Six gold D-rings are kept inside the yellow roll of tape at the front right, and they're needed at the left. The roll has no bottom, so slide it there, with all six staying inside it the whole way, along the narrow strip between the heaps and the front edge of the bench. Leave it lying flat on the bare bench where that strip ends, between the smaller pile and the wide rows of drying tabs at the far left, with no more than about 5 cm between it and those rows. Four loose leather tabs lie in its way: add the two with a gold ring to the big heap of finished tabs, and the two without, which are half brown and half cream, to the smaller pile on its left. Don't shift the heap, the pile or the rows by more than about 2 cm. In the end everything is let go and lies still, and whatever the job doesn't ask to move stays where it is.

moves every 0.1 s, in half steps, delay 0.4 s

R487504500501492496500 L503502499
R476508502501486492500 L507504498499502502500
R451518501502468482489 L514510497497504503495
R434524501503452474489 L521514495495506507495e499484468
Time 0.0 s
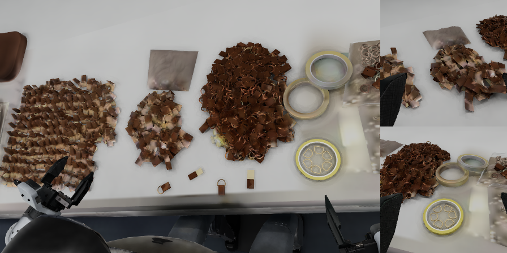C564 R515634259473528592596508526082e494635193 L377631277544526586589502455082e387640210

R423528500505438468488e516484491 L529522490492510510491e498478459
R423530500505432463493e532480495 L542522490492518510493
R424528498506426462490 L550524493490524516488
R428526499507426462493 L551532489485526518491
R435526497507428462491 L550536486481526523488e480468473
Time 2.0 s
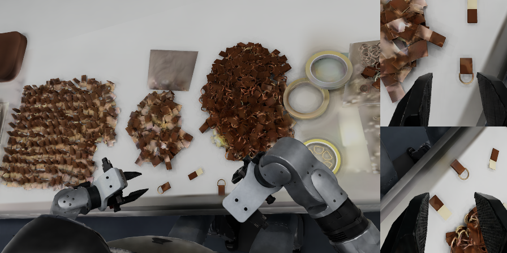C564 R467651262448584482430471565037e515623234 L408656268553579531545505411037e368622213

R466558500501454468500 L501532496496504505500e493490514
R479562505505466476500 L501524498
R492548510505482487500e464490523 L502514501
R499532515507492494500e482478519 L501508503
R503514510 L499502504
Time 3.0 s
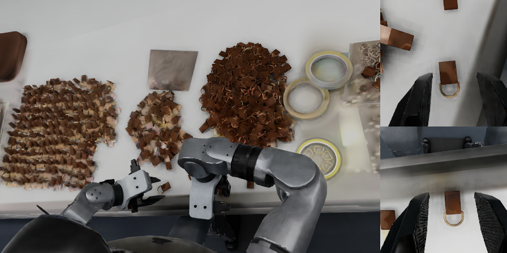C564 R451668261499594466400502509037e494618263 L413668265550585517535498406037e365620222

R495492507 L499498504
R496494505
R496496505
R497498503
hold
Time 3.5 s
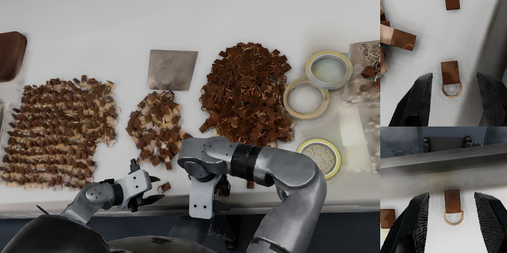C564 R451668261499594466400502509037e494617263 L413668265550585518535499406037e365620222

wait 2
R499504502 L502504501
R500506504 L504506501
R502508507 L504510501
R502510507e494478511 L502512501
R502512507e493472514 L502512501
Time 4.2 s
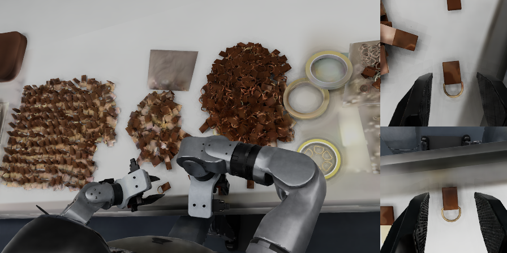C564 R450667262498594466400501509037e494616263 L413667266550585518535500406037e365620222

R506514500 L504512501
R508518495 L504512500
R505516498 L503514499
R503516497 L503514499
R503516497e493490506 L503512499
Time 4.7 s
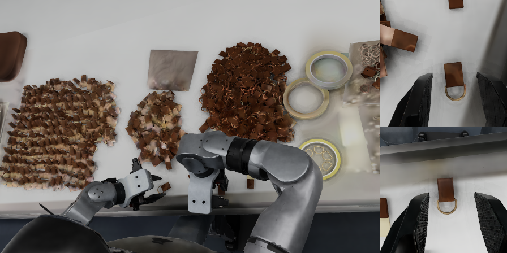C564 R450668264497595468400500509037e493614265 L413669266549585518535500406037e365621223

R505514498e493486506 L503510499e497496503
R506512496 L503508499e497494503
R505514493 L503510497
R503512497 L504510495
R505512498 L503510497
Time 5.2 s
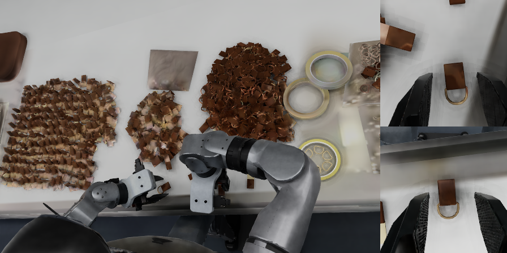C564 R450671264497595467400500509037e492613265 L413672267549585519535500406037e365622223

R506514496 L503508499
R506516496 L503510499
R500500500500500500500 L500500500500500500500
R500500500 L500500500
hold
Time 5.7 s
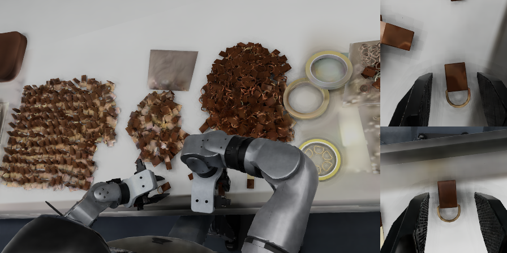C564 R450672264497594467400500509037e491612266 L414673267550585519535500406037e365621224

hold
hold
hold
R503502499500500500492 L501502498501500498493
R501504498500500500492 L501502498501500498493
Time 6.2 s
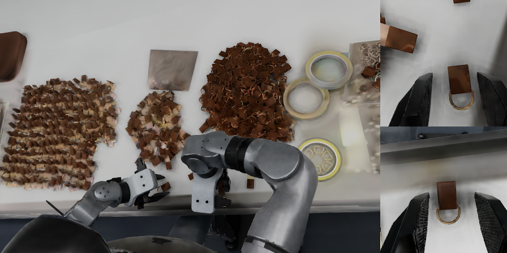C564 R450673264497594467400500509037e491613266 L414673267549585520535501406037e365622224

R501504498500500500474 L501502498501500498475
R500504500500500500478 L500502500500500500478
R500504500500500500490 L501502498498500499490
R502504501500500500493 L501502498498500499493
R503502499500500500493 L498502499499500502493
R503502499500500500493 L498502499499500502493
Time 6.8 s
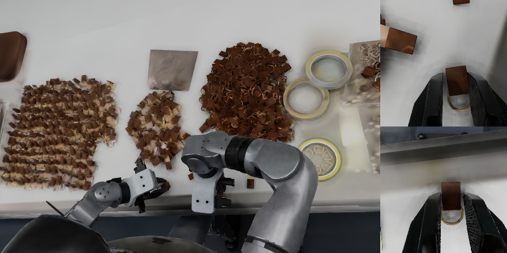C564 R450673264496594467400499509017e491613266 L414673267550584520535502406019e365622224

hold
hold
hold
hold
R501488498 L498488499
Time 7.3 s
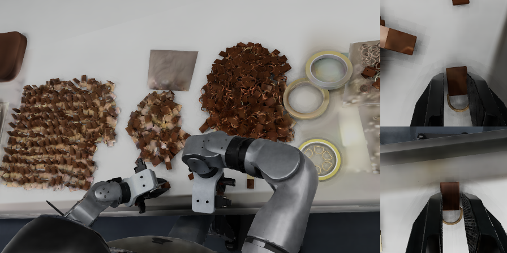C564 R450673264496594467400499509014e491613266 L414673267550584520534502406017e365622224

R501474498 L498474499
R515444506498512499490 L505434510500498500490
R529420513497522501490 L514402520501496498490
R551428519495544502490 L539412557499492502490
R561444518493560506490 L557440583494488504490
R565462520493572506490 L567484591486484508490
R561472520493572508490 L560518586479478511490
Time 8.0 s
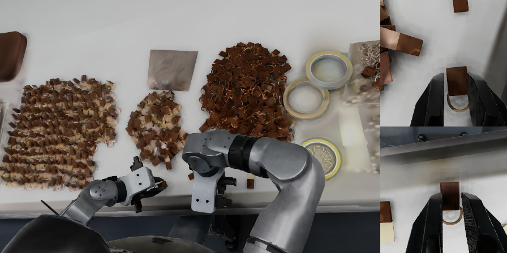C564 R452668265495594467401499514014e495610265 L414667269549585520536502407017e366621228

R558482521493572508490 L574524583479480509490
R561486525493574506490 L590516586485480507490
R561488527495570507490 L596514574489480507490
R562488529495566507490 L599512562493480506490
R557490530496554505490 L585512548496486505490
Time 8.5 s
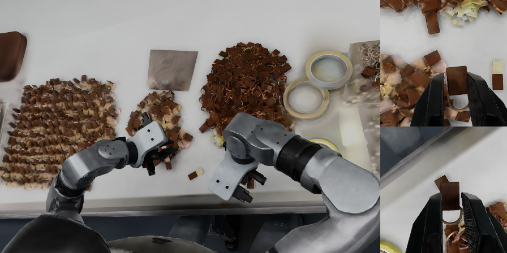C564 R469659269478593470419500559014e512602255 L430655291546585526544503410017e379624258

R554490528499546504490 L563510549502488505490e565470526
R539492521500530504490 L539506540503490503490
R529492515500520504490 L533502525503494499490
R513494511501508503490 L523494513503498497517
R507494509 L514486514506500496517
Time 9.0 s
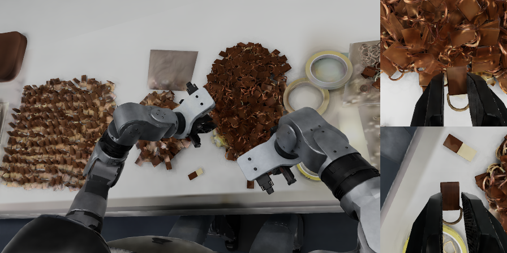C564 R484657273464591480457502590014e519598244 L452659303540589523554498416017e402622272

R502496505 L510482514508500496511
R500496504 L508480512508500496500
R500496504 L508480514507500498500
R500496504 L509480510505500498500e500486506
R500496504 L506486507
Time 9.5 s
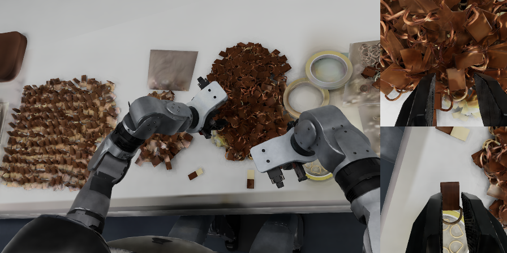C564 R489657274461591484467502594014e520597242 L456662306538590523557498418032e407620273

L504494500
L501496503
L501496503
hold
hold
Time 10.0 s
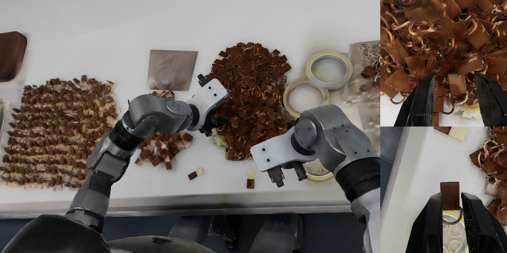C564 R489657275460591485467501594014e520597242 L457660307538589526557499418032e407618274

hold
L487496495501502498500
L474490490
R497500514500504500490 L448484462501510496500
R496500528499508502490 L432482437501516496500
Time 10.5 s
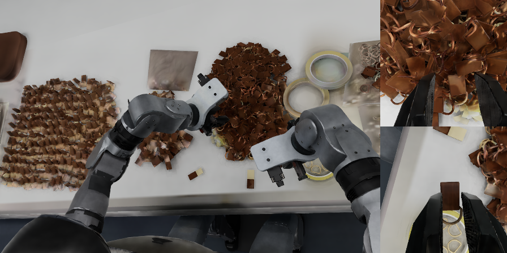C564 R489656275460591485467501595014e520597242 L457660307539589526557499418032e406618274

R488502566499528502490 L427486403502522494500e396516458
R486502597499544502490 L435490380503528491500e391510443
R471506613499560504490 L450506371502528490500
R466510615499568504490 L463514375504528489500
R460514592499558502490 L477526411505520491500
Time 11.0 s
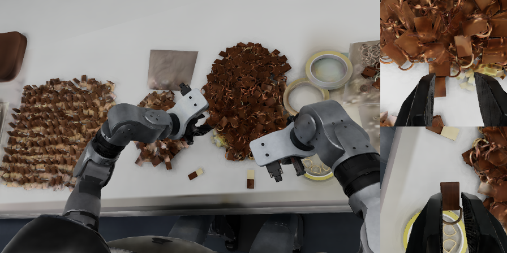C564 R488656279459590487471501596014e518598244 L445658301540588526553500415032e395621270

R457514570500546500490 L485538443508512495500e453500442
R468512541500528500490 L496534475506506496500e474496467
R477508528501518498490 L497532484
R490502516503508499518 L503520491
R495498509503502499518e495510502 L496514494
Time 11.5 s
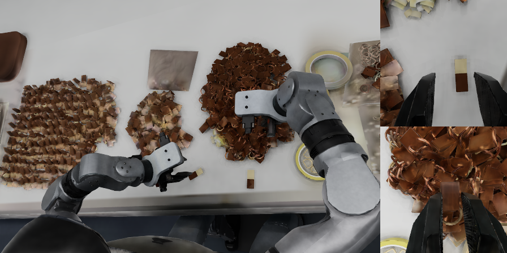C564 R479659299454589502509502600014e510603256 L434662276548586518538498408032e375623255

R498496506503500499513 L496508494
R500500504 L496508494
L496508494
R498504499 L496508494
L497504497
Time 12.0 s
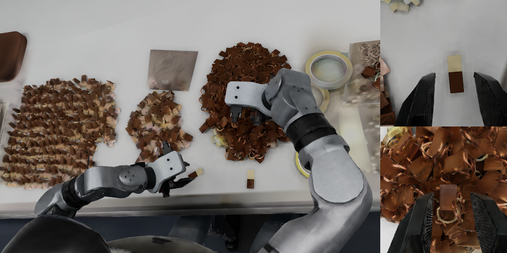C564 R475660304454588508520502598030e507605259 L434666274550584520536500407032e373623252

L497502497
hold
hold
hold
hold
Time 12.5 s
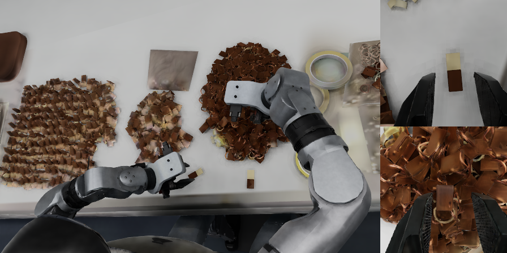C564 R475660304455589508520501598031e507606259 L433667274550585519536500407032e373623251

R499492491500492500500 L506508502
R498484482500484500500 L509518503
R495480462503462499500 L510526502
R491482448506444496500 L508530501
R491488439507428494500 L506526500
R489494436507420494500 L504522500
R493498438507416494500 L504514500
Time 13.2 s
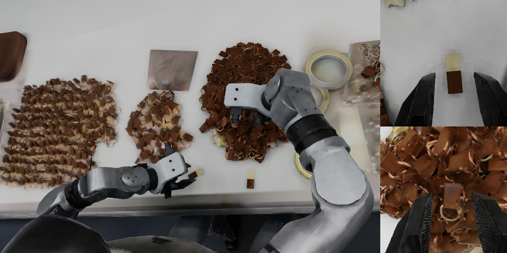C564 R475659302455589506516502599031e507606259 L434668274549585519536500407032e373624251

R495500438507416494500 L505510498
R496500441507416494500 L505506498
R496500441505414493500 L501506496
R494504440505414493500 L501506496
R496508441505414493500 L500504496
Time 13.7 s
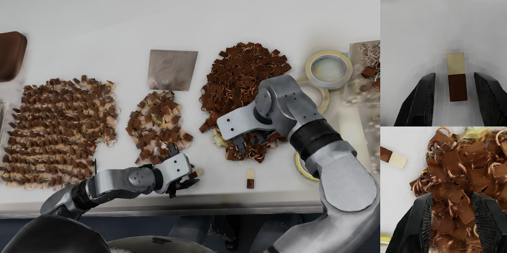C564 R473657289460590484460498592031e509604257 L434673274549585520537500407032e374626250

R496516441505420493500 L500506496497500501476
R498524442504424495500 L500506494497500501476
R499534451504436495500 L501504492497502501488
R500542460501446496500e483506513 L500504489496502500495
R500538472501468498500e486502510 L499504491496502500495
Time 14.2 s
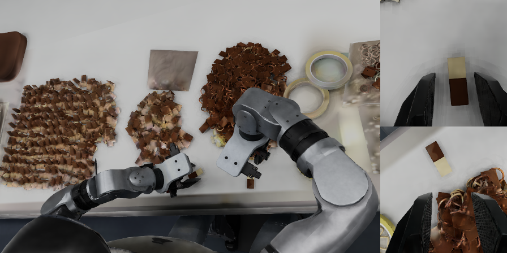C564 R472658278480593469413499550031e508604258 L435673275550584521537501407026e374626250

R503532480498484499500 L501504492497502501495
R504520489 L498504493
R501510492 L498504495
R500504494 L500504496
R500504494 L498504495
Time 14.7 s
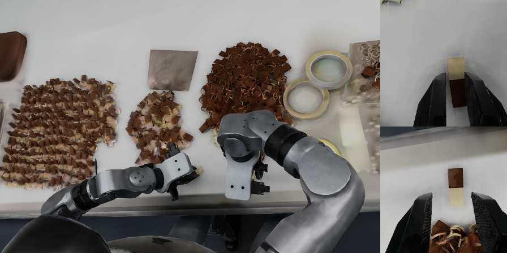C564 R471665270497594467401501512031e505606260 L435673275550584521537501407014e374626250

R500504494 L498504495
R500502494 L498504495
R500502494 L498504495
R500500496 L498504495
L498504495
L498504495
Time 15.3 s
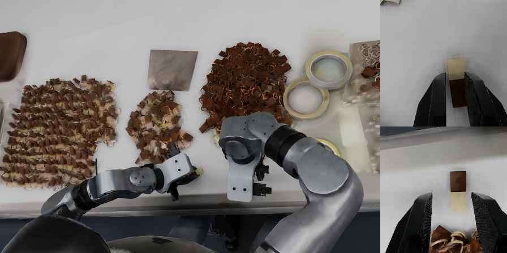C564 R471667269497594467401501510031e504606261 L435673275550584521537501407014e374626250

L498504495
L498504495
L498504495
L498504495
R493508502 L498494495
R485516505 L498482495
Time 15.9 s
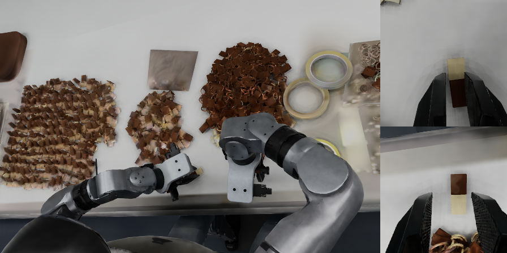C564 R471667269497594466401501510031e504607261 L435673275550584521537501407014e374626251

R487524506 L496450499
R495530509 L496420511
R500528506 L470414540503498499490
R502524505 L442426560
R505516504 L420454584501496503490
R503512503 L418472600
R501508503 L416484606508500501490
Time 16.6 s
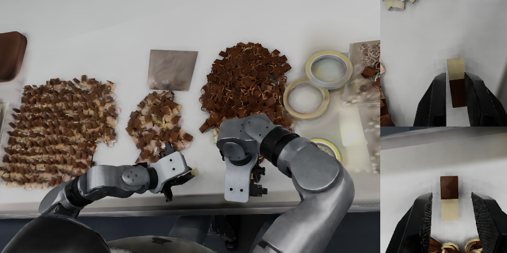C564 R468671269496594465401500511031e502609262 L433666274548586518536499407014e373623252

R501504503 L410488605508502503490
R501504503 L417494597508502503490
R499504502 L418500589507500505490
R501504503501500498476 L433502573509500503490
R501504503501500498476 L445502563509500503490
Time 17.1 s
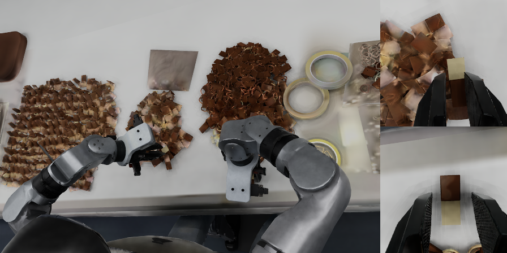C564 R468673269496594465401500511031e501611262 L416660290546588514537496407014e367610251

R497504503502502501487 L461496548508500501490
R495504502502502501493 L475492538508500501490
R495504502502502501493 L486488527508500501520
R495504502502502501493 L494484521511500500520
R496504500 L498482518511500500514
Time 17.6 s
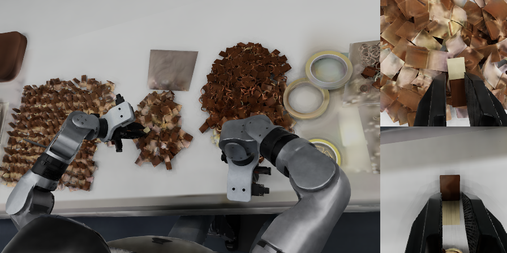C564 R469673269498594465400501510015e501611262 L401663303544589513537496407014e369610254

R496504500 L499482519509500499500
R495504502 L498482518509498499500
R495504502 L497482520509498499500
R497504501 L499486515509500499500
R497504501 L498490510
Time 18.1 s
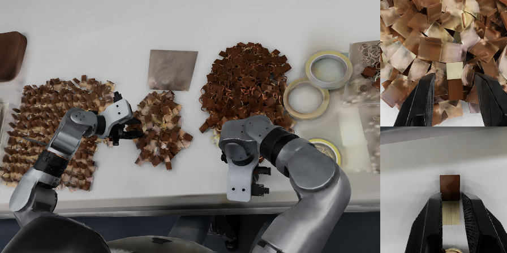C564 R469673269498594465401501510015e501611262 L399664305544589513536496407032e370610255

R497504503 L500494506
R497504501
R497504501
R497504501
R497504501
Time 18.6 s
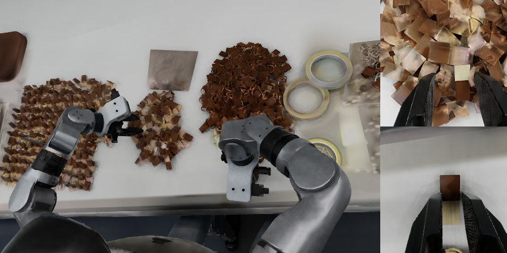C564 R469673269497594465401501511015e502610262 L399662307544588516537499407032e370610255

R497504503
R497504501
R497488501 L496490494501508503500
R497472501 L493480489500516504500
R483434511499518502490 L484474468504538508500
R468404522499538504490 L476478451505556510500
R436420536498562506490 L469486440508574514494
R412450547495576507490 L472494436507584515494
R408478553495584507490 L470500438506588517494
R411488561497588508490 L465504438506590517500
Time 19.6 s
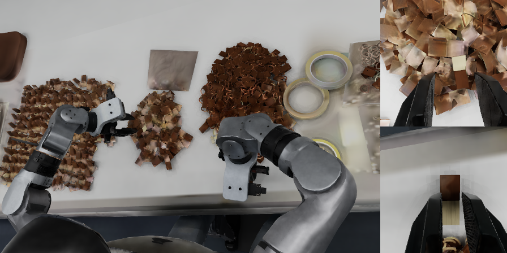C564 R468666270494594466402500517015e502608262 L396657305543589513524503403032e368607254

R420492562499588508490 L463506437506590517500
R421492563499588508490 L463506439506588517500
R424492562500588506490 L461504437506586517500
R424492562498588506490 L461504437506586517500
R425492564498590506490 L461504437506582517500
